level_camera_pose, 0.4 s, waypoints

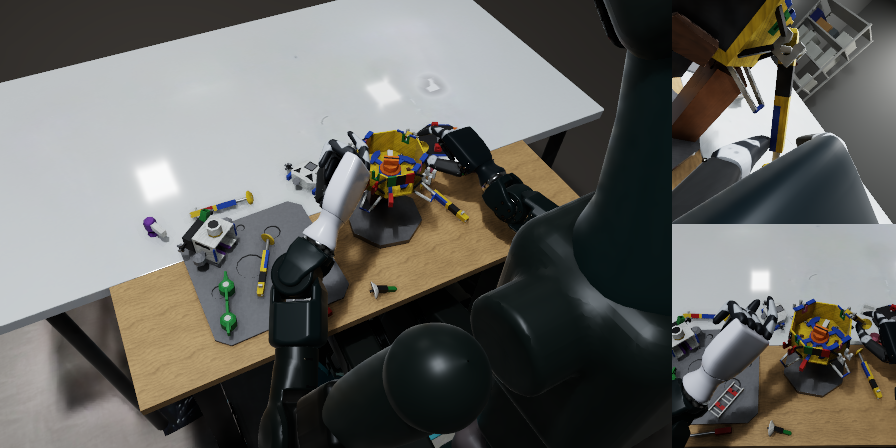R 171 779 850, -91 11 40, 21 -71 67, 22, tips -31 60 214, -22 99 207, -28 67 143, -46 80 131, -69 89 130. L 12 612 675, -1 -11 99, 79 -61 -6, 26, tips 7 70 218, 2 116 214, 16 73 153, 34 84 140, 58 94 142. Camera 901, 0 78 63, 100 0 0
R543695463409511540521429567022t500500500i500500500m500500500r500500500l500500500 L503653419499489599579439494026t500500500i500500500m500500500r500500500l500500500

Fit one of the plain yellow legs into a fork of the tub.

R541697459408507539528444578030i500499500 L503653419499489599579439494032t500501500i500499500
